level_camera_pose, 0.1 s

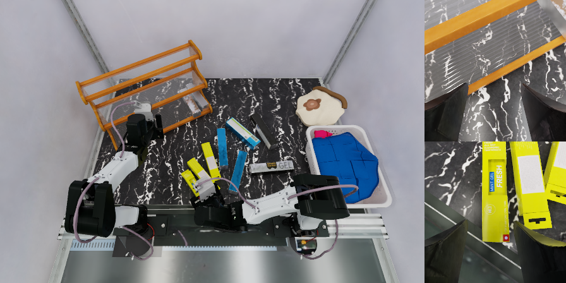R -53 884 264, -50 51 70, 82 1 57, 59. L -268 811 551, -1 44 90, 100 0 1, 68. Camera 941, -2 86 51, 100 2 0
R487721316450551570582501557059 L433703388499544590600500501068

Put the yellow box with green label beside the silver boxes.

R487729316450551569582503557060
